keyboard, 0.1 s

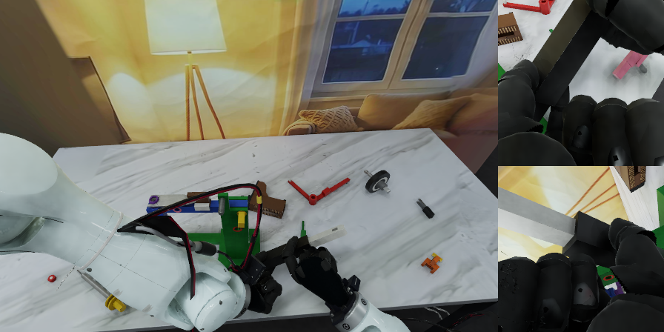R 107 574 318, -43 45 78, 47 85 -23, 31, tips 12 -123 205, 25 -151 201, -1 -111 118, 8 -116 107, 22 -114 97. L 37 617 305, 27 17 95, 52 80 -29, 27, tips -13 138 198, -4 163 190, -10 125 107, -2 127 93, 8 125 80. Camera 704, -1 70 72, 100 2 0

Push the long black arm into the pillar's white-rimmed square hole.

R> d4 r2 z13 thumb -3 3 1 index -2 -4 2 L> x27
